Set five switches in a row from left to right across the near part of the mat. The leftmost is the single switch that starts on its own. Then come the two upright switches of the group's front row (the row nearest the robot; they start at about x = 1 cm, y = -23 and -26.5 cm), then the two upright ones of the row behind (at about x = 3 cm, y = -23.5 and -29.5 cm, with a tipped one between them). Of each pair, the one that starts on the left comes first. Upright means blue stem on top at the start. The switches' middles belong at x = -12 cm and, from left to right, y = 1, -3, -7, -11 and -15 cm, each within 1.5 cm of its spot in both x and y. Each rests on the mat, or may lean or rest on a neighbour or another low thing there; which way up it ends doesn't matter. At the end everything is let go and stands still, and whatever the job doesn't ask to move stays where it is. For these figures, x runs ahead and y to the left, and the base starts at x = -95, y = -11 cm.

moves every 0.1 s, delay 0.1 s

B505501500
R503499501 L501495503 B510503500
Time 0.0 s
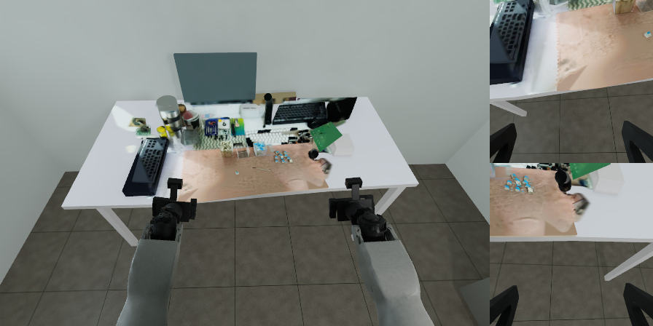C550 R589680360506560580599487502089e582650208 L444681359490563577599515501089e455650209 E500551

R503499501 L501495503 B514504500
R501500500 L501496502 B518505500
L501497501 B519506500
B519506500
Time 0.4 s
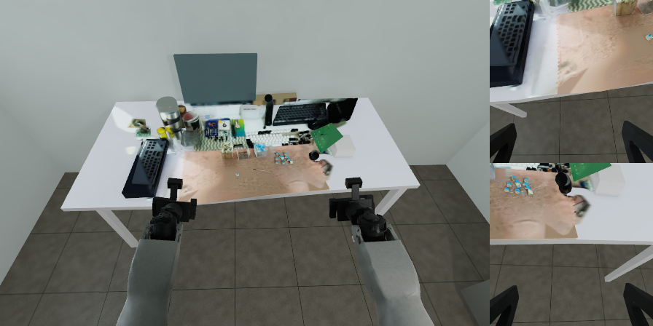C550 R588685363507560580599487501089e580656211 L443687363491563577599515500089e453656212 E500551

B519506500
B519506500
B519506500
B519506500
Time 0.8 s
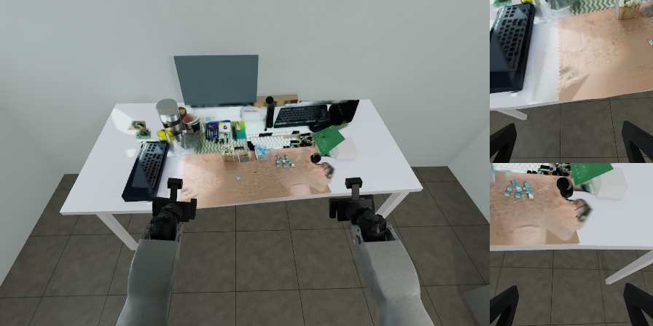C550 R588682361506560580599487503089e582652209 L444683358490563577599515501089e455652208 E500551

B519506500
B519506500
B519506500
B519506500
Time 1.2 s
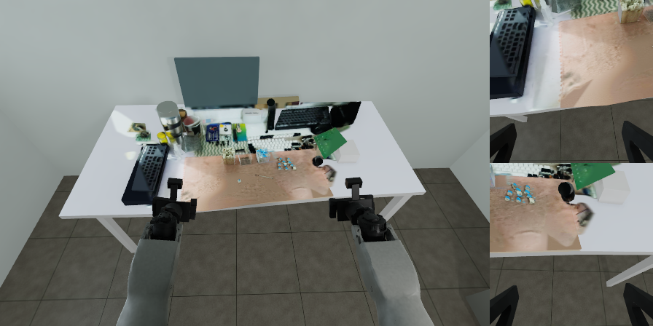C551 R585682360507560580599487501089e577653208 L441684361491563577599515499089e449653210 E500551

B519506500
B519506500
B519506500
B519506500
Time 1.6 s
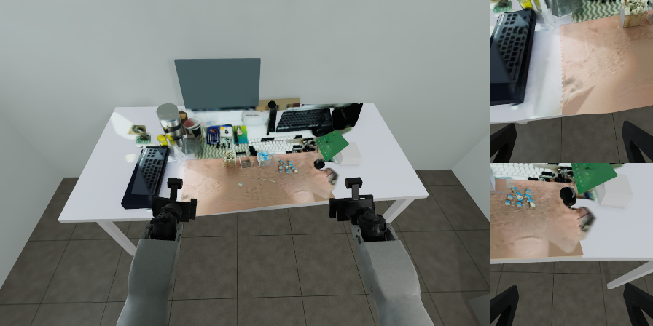C550 R587676361507560580599487501089e579647209 L443678362491563577599515499089e452647211 E500551

B519506500
B519506500
B519506500
B519506500
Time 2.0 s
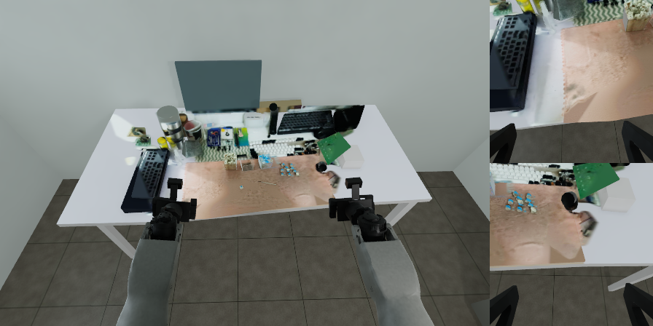C550 R585682360507560580599487501089e577653209 L441684361491563577599515500089e450653210 E500551

B519506500
B519506500
B519506500
B519506500
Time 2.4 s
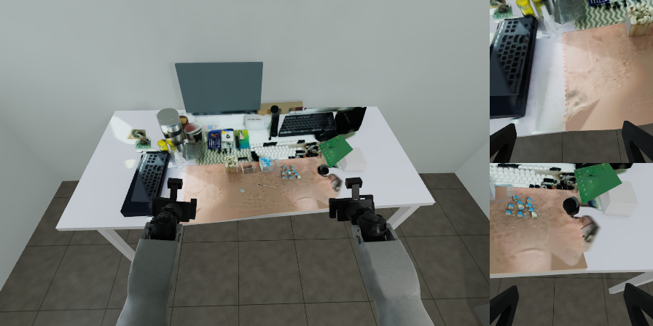C550 R584678362506560580599487502089e577648210 L440679361490563577599515500089e450648211 E500551

B519507500
B519507500
B519507500
B519506500
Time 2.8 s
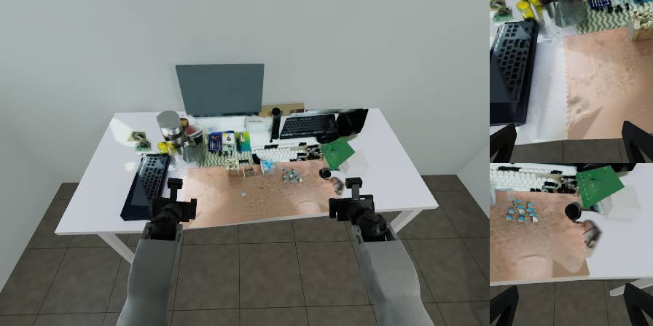C550 R588680363506560580599487502089e581650211 L443681363490563577599515500089e453650212 E500551

B519506500
B519506500
B519506500
B519506500
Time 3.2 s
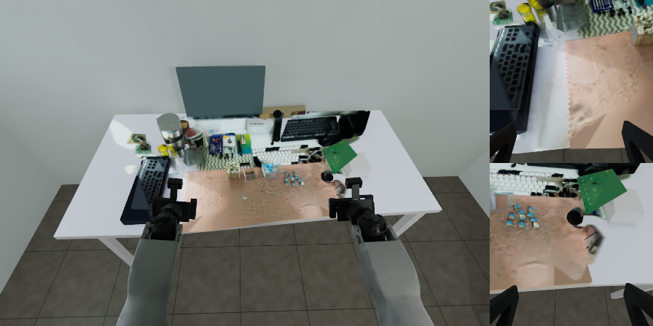C551 R585682360507560580599487500089e576652208 L441683361491563577599515499089e449652210 E500551

B519506500
B519506500
B519506500
B519506500
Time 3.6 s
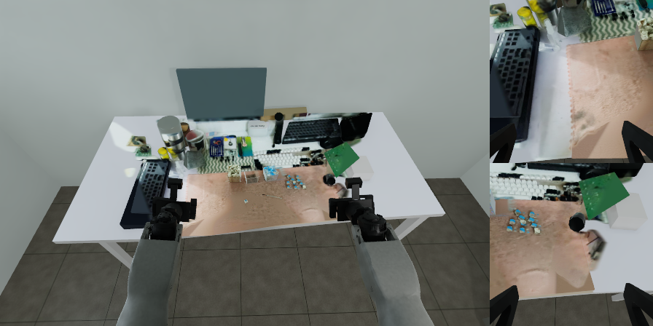C551 R588683366506560580599487503089e582654214 L444685364490563577599515501089e455654214 E500551

B519506500
B519506500
B519506500
B519506500
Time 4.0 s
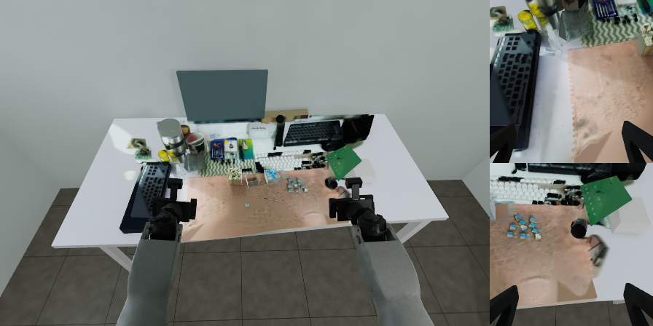C550 R586684362506560580599487503089e580654210 L441685360490563577599515501089e453654209 E500551

B519506500
B519506500
B519506500
B519506500
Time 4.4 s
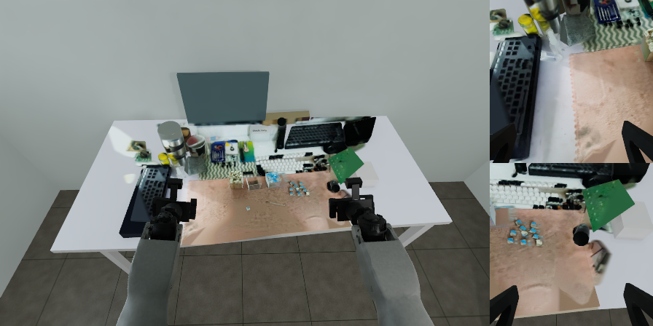C550 R584683360506560580599487502089e577654208 L439685359490563577599515500089e450654209 E500551

B519506500
B519506500
B519506500
B519506500
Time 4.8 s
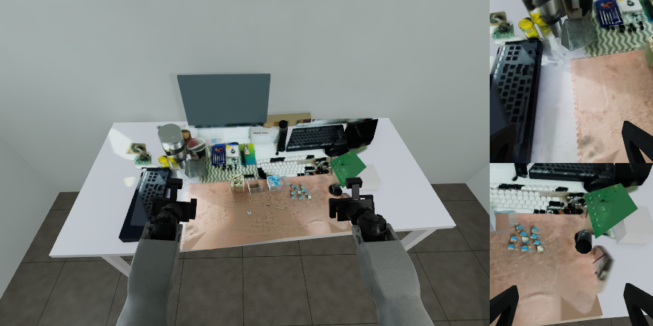C550 R584684358506560580599487502089e577654206 L439685357490563577599515500089e449654206 E500551

B519506500
B519507500
B520507500
B520507500
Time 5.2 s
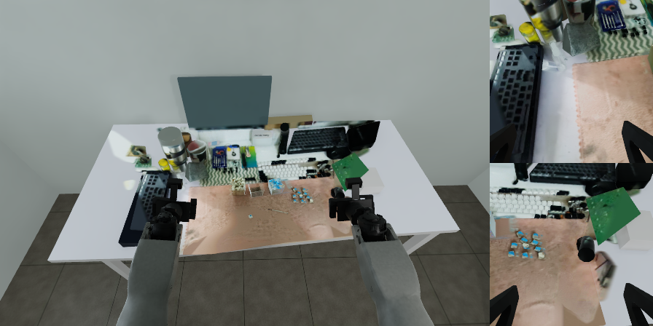C550 R584681363507560580599487501089e577651211 L440682362491563577599515500089e449651212 E500551

B520506500
B519506500
B514504500
B509503500
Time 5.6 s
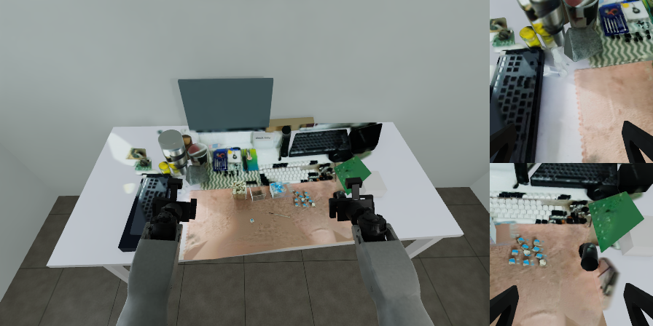C550 R587683360507560580599487501089e578654208 L442685361491563577599515499089e451654210 E500551

B505502500
hold
hold
hold
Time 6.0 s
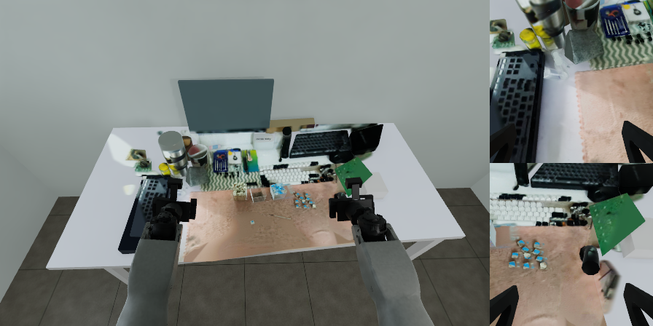C550 R585681361507560580599487501089e577652209 L440683360491563577599515500089e450652210 E500551

hold
R497500501e500500501
R490502504500499501500e500500504
R480504508499498503500e500500508
R467506512498496505500e499500513
R458506516498495506500e499500518
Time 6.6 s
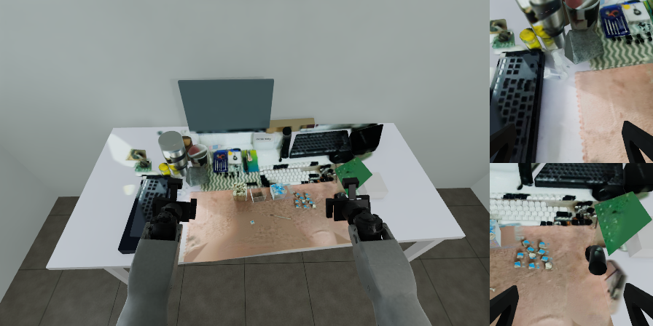C550 R580683362504561579599490503089e577652210 L440683360491563577599515500089e450652210 E500551

R453507518498495506500e499499522
R446510517497494506500e499499524
R440511516496493506500e499498527
R437512514495492506500e499497529
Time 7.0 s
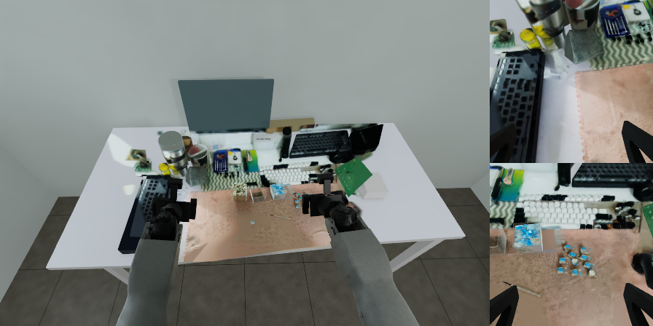C550 R559687367492564577599499511089e576652218 L440683360491563577599515500089e450652210 E500551

R437513512494492506500e500496532
R438514510493492505500e500495533
R441516506492492503500e501493534
R444517504492493501500e501492535
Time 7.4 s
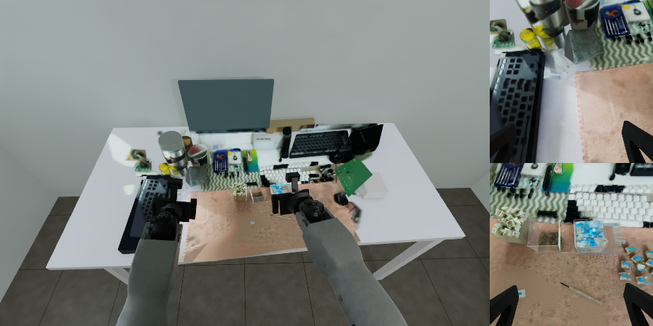C550 R532694370477569568597510522089e576650229 L440683360491563577599515500089e450652210 E500551

R450520501492493500500e501491535
R457522498492493499500e501490534
R466523496491494497500e502489533
R474524495491495495500e502488533
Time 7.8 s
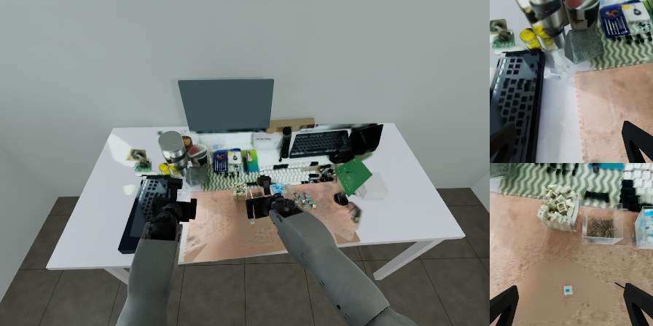C550 R509703368470577556594515531089e575647242 L440683360491563577599515500089e450652210 E500551

R482524496492496494500e502487532
R490523497492497493500e503487531
R499523498493497493500e503487529
R506521500494498492500e503487526
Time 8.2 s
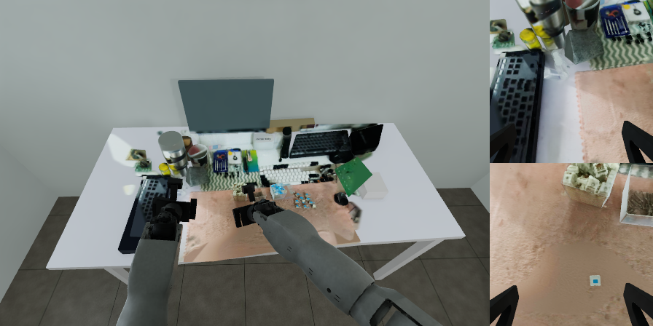C550 R500714363472585544593512535089e576643253 L440683360491563577599515500089e450652210 E500551

R511519502494499492500e503487524
R513518502494500492500e503488522
R515514503496500493500e503489519
R516511504497500494500e504490516
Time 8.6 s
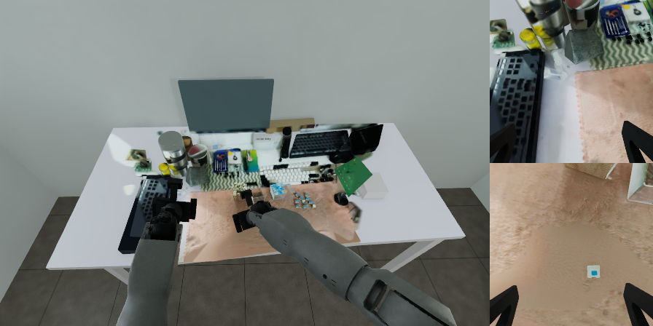C550 R502723361480591535593506536089e576638261 L440683360491563577599515500089e450652210 E500551

R516509504498501494500e504492513
R515507504498501495500e502494510
R508502504e501496506
R504500503e501498503
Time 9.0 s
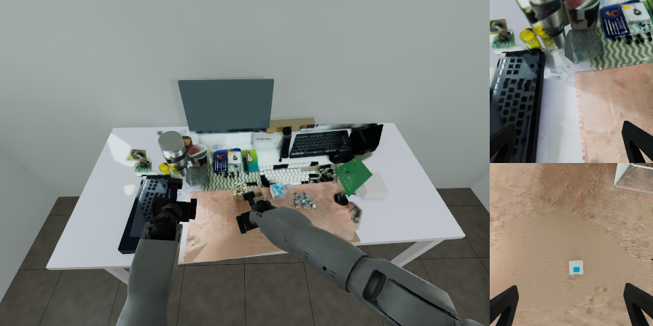C550 R507726362487594533594501535089e577636265 L440683360491563577599515500089e450652210 E500551

R502500501
R502501500
R502501500
hold
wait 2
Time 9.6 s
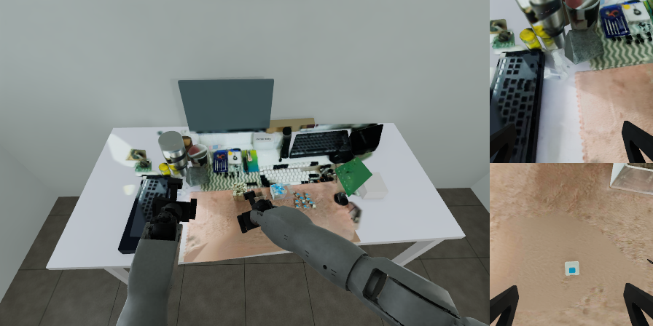C550 R507726362487594532594501535089e578635266 L440683360491563577599515500089e450652210 E500551

hold
hold
R499503502500499500460
R498508503500499500460
R497510505501499499460
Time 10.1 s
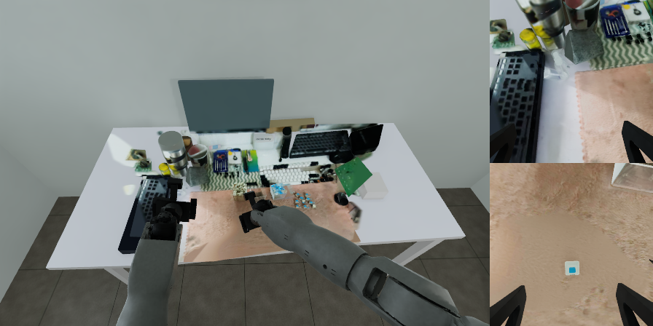C550 R508728362487594531593501536066e577635267 L440683360491563577599515500089e450652210 E500551

R496509506501498499480
R490506504e492493511
R491503504e494493511
R494501507501499500500
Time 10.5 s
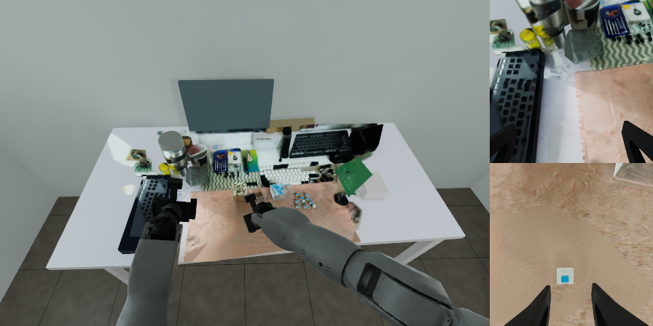C550 R508733362488594531593500538034e575634269 L440683360491563577599515500089e450652210 E500551

R497503506
R496502504500499500500
R494502501
R494502500
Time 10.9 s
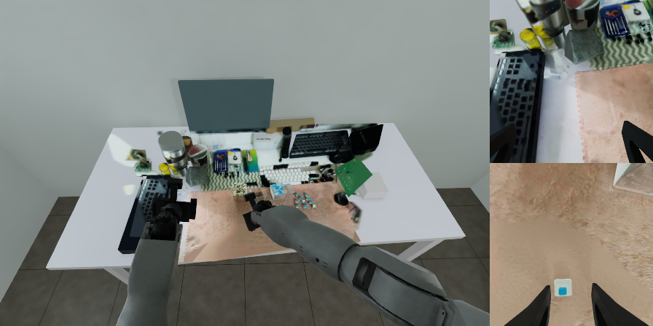C550 R508734365487594531593500538034e574632271 L440683360491563577599515500089e450652210 E500551

R495501501501499500500
R495501501
R496500501500499500465e499496505
R496499501500499500465e500496505
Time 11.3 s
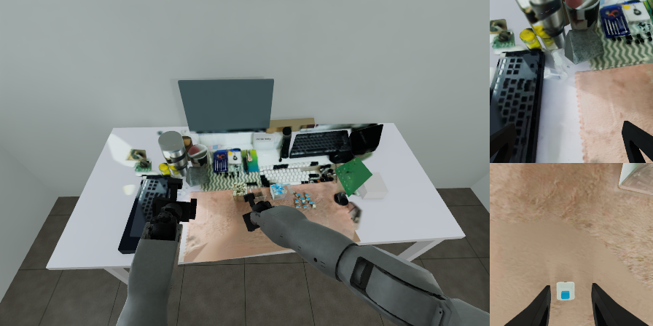C550 R507735365486594531592500539028e572632272 L440683360491563577599515500089e450652210 E500551

R500499502501500500478
R501500501501500500487
R499500500500500500487
R498500500500500500487
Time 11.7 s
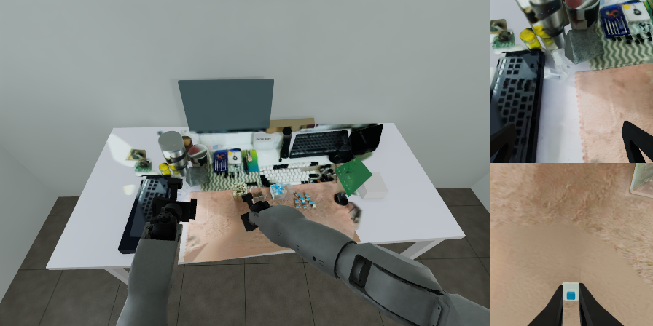C550 R506735365486594531592500540013e572631273 L440683360491563577599515500089e450652210 E500551

hold
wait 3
R502499500
R505499500
R504493500
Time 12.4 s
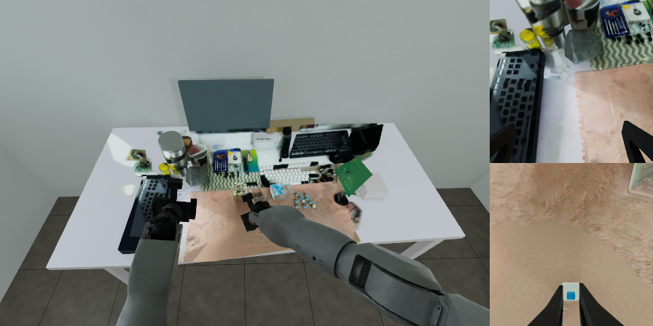C550 R506734365486594531592500540013e573631273 L440683360491563577599515500089e450652210 E500551

R503488500
R496484490500507500490
R487483479500514500490
R475494465499517501490e494518475
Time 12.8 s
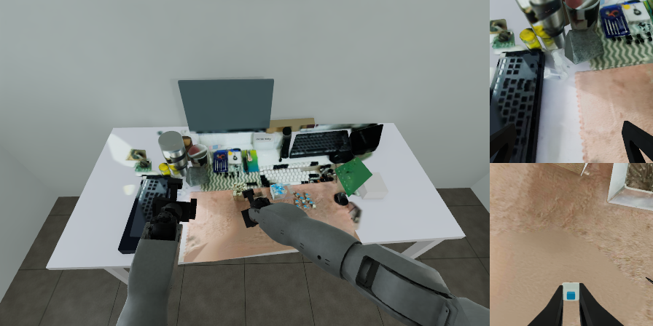C550 R507727366490593535595498533013e575632271 L440683360491563577599515500089e450652210 E500551

R472505459498518502490e485518473
R471508464498515502490
R474507471499513502490
R482509481499509502490
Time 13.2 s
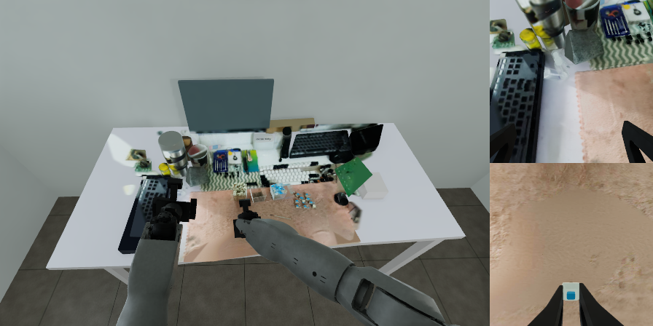C550 R500729353499594535600498510013e571638262 L440683360491563577599515500089e450652210 E500551

R488509489500506501490
R494510494500503501490
R497510497
R499509498
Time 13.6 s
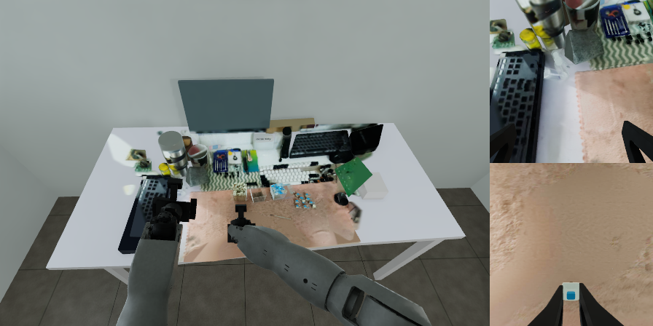C550 R496731350500594535600499502013e566640259 L440683360491563577599515500089e450652210 E500551

R499508499
R498506499
R497504500e492501497
R497502500e493502496
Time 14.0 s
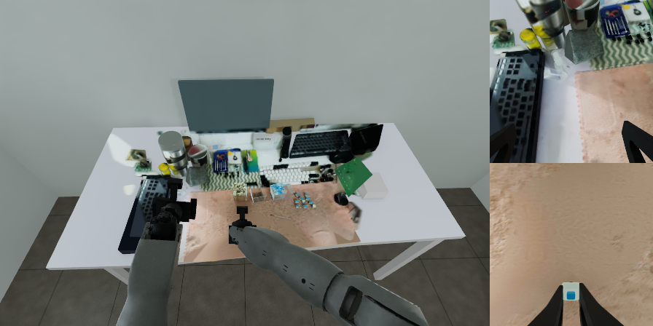C550 R497734350500594535600499501013e565640259 L440683360491563577599515500089e450652210 E500551

R496502497
R497501496
R498501498
R499501498
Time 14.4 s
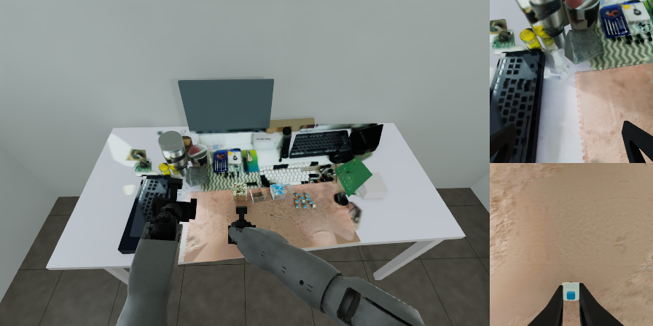C550 R496735350500594535600499501013e564640258 L440683360491563577599515500089e450652210 E500551

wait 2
R500500499499500500516
R501500499499500500516
R503500500500500500514
R503499500
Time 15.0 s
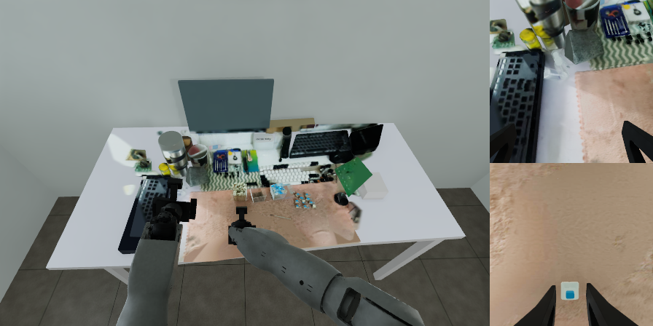C550 R497735349500594535600499502026e564641258 L440683360491563577599515500089e450652210 E500551

R503492500
R502485500
R511473506500499500500
R521465510500498500500
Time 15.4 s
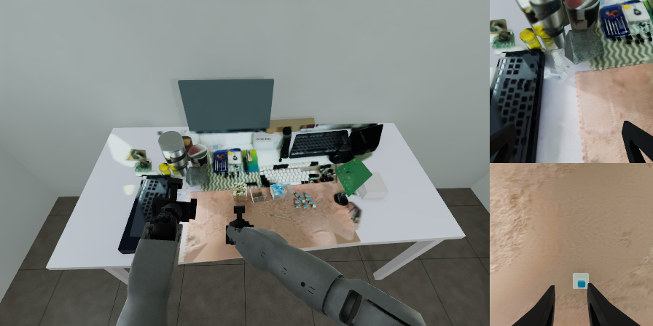C550 R494730348498594535600501503027e566641257 L440683360491563577599515500089e450652210 E500551

R542473520500497499500e535498502
R558485527501496499500e541494507
R567494530501496498500
R571497532500496497500
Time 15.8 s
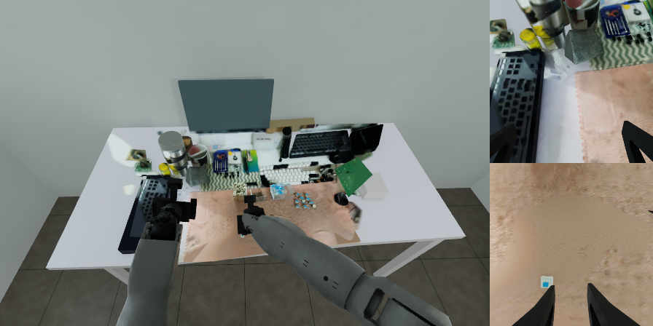C550 R507721354495594534600503508027e578640258 L440683360491563577599515500089e450652210 E500551

R568494535501496498500
R565492535501495499500
R564493533501495498500
R566494532501496497500e538473523
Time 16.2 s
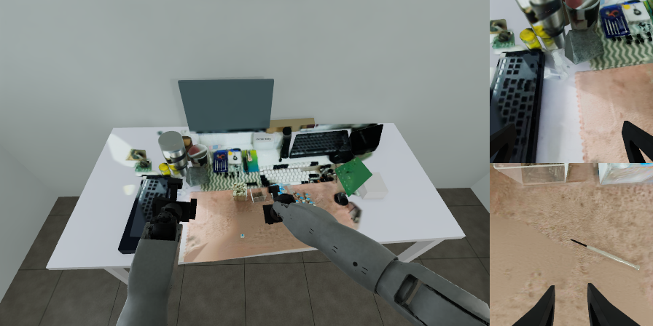C550 R530721365492594533599503516027e592634263 L440683360491563577599515500089e450652210 E500551

R559496530501497498500e532473522
R553494531502498499500
R543497529502499498500
R530502523501499499500
